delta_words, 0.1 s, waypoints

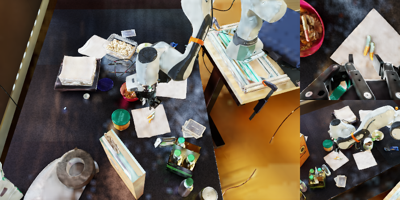R -3 926 573, -1 100 2, 80 2 -60, 41. Camera 1016, 1 84 54, 100 -1 0

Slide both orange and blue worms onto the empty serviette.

R right 12 down 4 near 16 tipnear 1 cw 4 tipright 1 open 1
